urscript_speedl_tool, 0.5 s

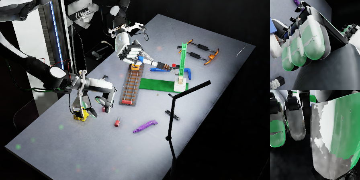R -131 909 805, 0 100 1, -90 0 -44, 33, tips 34 101 73, 35 44 78, 22 75 8, 38 73 -4, 53 71 -16. L 22 896 1106, 44 89 -11, -18 -3 -98, 19, tips 28 -95 78, 26 -49 80, 19 -74 16, 36 -73 4, 52 -73 -7. Camera 1044, 0 70 71, 100 0 0

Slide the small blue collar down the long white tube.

speedl(in_tool([0.000, 0.000, 0.000, 0.00, 0.00, 0.00]), a=5) # right
rq_move(156) # right
set_thumb([0.000, 0.000, 0.000]) # right
set_index([0.000, 0.000, 0.000]) # right
set_middle([0.000, 0.000, 0.000]) # right
set_ring([0.000, 0.000, 0.000]) # right
set_little([0.000, 0.000, 0.000]) # right
speedl(in_tool([0.018, 0.000, 0.017, 0.00, 0.00, 0.00]), a=5) # left
rq_move(255) # left
set_thumb([0.000, 0.000, 0.000]) # left
set_index([0.000, 0.000, 0.000]) # left
set_middle([0.000, 0.000, 0.000]) # left
set_ring([0.000, 0.000, 0.000]) # left
set_little([0.000, 0.000, 0.000]) # left
